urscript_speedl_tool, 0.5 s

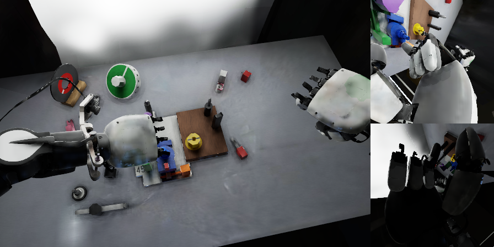R 271 450 234, -31 95 6, 67 26 -69, 35, tips 43 104 69, 46 44 74, 27 74 4, 40 74 -9, 51 73 -27. L -110 512 174, 8 97 -25, 96 0 27, 31, tips 35 -101 70, 35 -44 71, 12 -75 5, 24 -77 -10, 38 -77 -26. Camera 640, 0 90 43, 100 0 0

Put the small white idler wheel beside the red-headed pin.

speedl(in_tool([0.000, 0.000, 0.000, 0.00, 0.00, 0.00]), a=5) # right
rq_move(148) # right
set_thumb([0.000, 0.000, 0.000]) # right
set_index([0.000, 0.000, 0.000]) # right
set_middle([0.000, 0.000, 0.000]) # right
set_ring([0.000, 0.000, 0.000]) # right
set_little([0.000, 0.000, 0.000]) # right
speedl(in_tool([-0.012, -0.148, 0.016, -0.04, 0.07, -0.16]), a=5) # left
rq_move(191) # left
set_thumb([0.001, 0.004, -0.001]) # left
set_index([0.000, -0.002, -0.001]) # left
set_middle([0.000, 0.000, 0.000]) # left
set_ring([0.000, 0.000, 0.000]) # left
set_little([0.000, 0.000, 0.000]) # left
